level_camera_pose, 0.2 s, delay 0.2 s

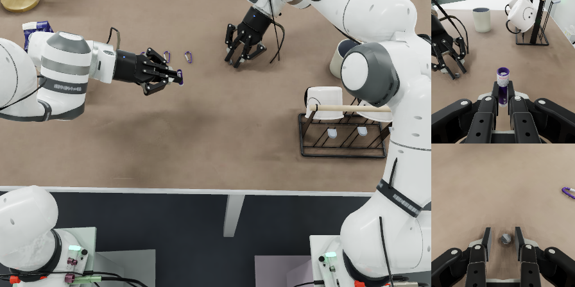R 61 983 706, -50 66 -56, -74 1 67, 33. L -92 866 570, 91 40 4, 5 0 -100, 12. Camera 998, 1 91 40, 100 -1 0
R515746427450566444426501567033 L477716393591540504505500400012

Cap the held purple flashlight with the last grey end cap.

R515746427450566444426500567032 L477716393591540504505500400000
